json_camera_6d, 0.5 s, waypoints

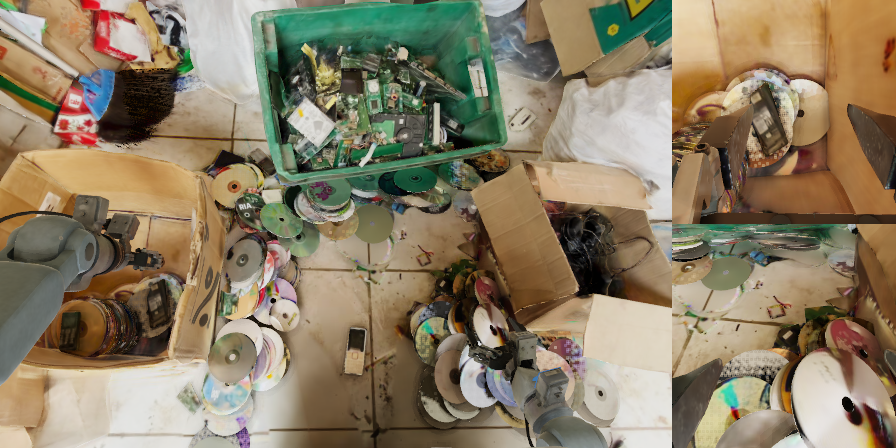R 330 214 969, -18 -51 84, 98 -15 12, 101. L -386 76 910, 3 15 99, 100 8 -4, 61. Camera 1158, 9 -37 -92
{"right": {"position": [0.330, 0.214, 0.969], "rotation": [-0.059, -0.847, -0.528, 0.982, -0.145, 0.124], "gripper": 0.101}, "left": {"position": [-0.386, 0.076, 0.910], "rotation": [0.081, -0.986, 0.143, 0.996, 0.077, -0.037], "gripper": 0.061}}

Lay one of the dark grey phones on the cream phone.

{"right": {"position": [0.330, 0.214, 0.969], "rotation": [-0.059, -0.847, -0.528, 0.982, -0.145, 0.124], "gripper": 0.101}, "left": {"position": [-0.403, 0.139, 0.953], "rotation": [-0.101, -0.981, 0.167, 0.993, -0.089, 0.077], "gripper": 0.062}}
